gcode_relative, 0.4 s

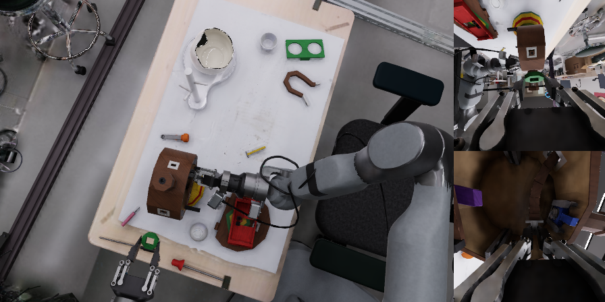R 544 -205 158, 90 44 2, -11 19 98, 12. L 468 -44 255, 38 -81 -45, 91 42 0, 37. Camera 399 -233 1037, 8 -11 -99, -78 -62 1

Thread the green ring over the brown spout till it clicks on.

T1 G91 G1 X-1.4 Y4.7 Z1.3 A0.5 B0.0 C0.0 S0.0
T2 G91 G1 X0.1 Y-0.1 Z0.3 A0.0 B0.0 C0.0 S0.0
